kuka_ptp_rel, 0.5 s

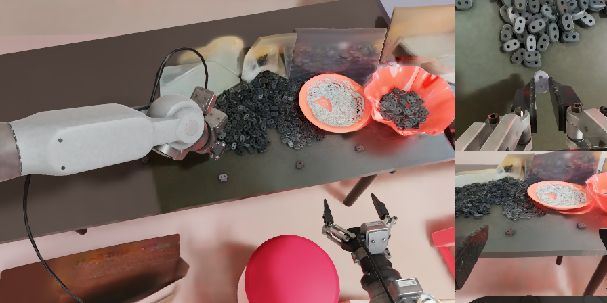R joints -102 76 35 126 12 -10 -4, 419 -221 125, 95 12 -27, 13 -99 2, 100. L joints -36 -62 94 -89 -130 34 -29, 556 74 54, 25 -14 -96, -47 -88 0, 13. Camera 159 3 855, 45 4 -89, 2 -100 -4

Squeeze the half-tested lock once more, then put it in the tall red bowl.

L: PTP_REL {A1 4.07, A2 -7.46, A3 0.30, A4 3.48, A5 -1.91, A6 -5.56, A7 -2.25}
L: GRIP(6.7)
